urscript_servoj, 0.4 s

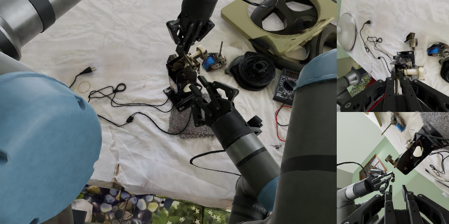R joints -13 -128 -141 90 49 136, 405 12 212, 81 59 -3, -44 57 -70, 29. L joints -113 -118 -69 -104 99 -59, 509 63 216, -24 27 -93, 52 -78 -36, 15. Camera 72 4 742, 42 12 -90, 14 -99 -7
servoj([-0.2244, -2.2382, -2.4667, 1.5630, 0.8615, 2.3676]) # right
rq_move(169) # right
servoj([-1.9673, -2.0603, -1.2050, -1.8105, 1.7193, -1.0235]) # left
rq_move(210) # left

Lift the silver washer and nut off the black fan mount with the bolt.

servoj([-0.1122, -2.3201, -2.5577, 1.7341, 0.7489, 2.3683]) # right
servoj([-2.1053, -2.0730, -1.1696, -1.6830, 1.6075, -1.1466]) # left
rq_move(255) # left
